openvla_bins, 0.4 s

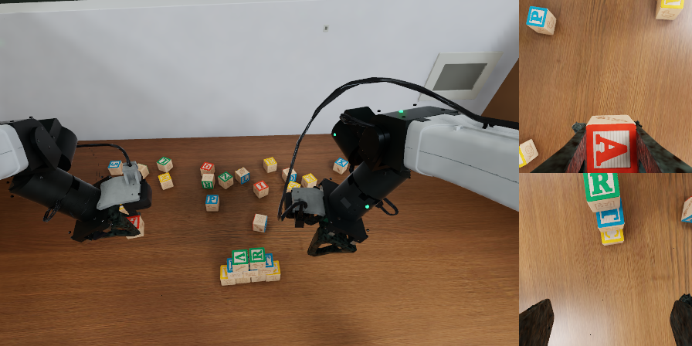R 94 110 488, -45 66 60, 5 -66 75, 65. L -240 99 522, 44 50 74, 23 74 -63, 30. Camera 569, 1 -72 -70

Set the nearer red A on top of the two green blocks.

157 131 116 124 121 121 167 210 127 103 127 148 142 48
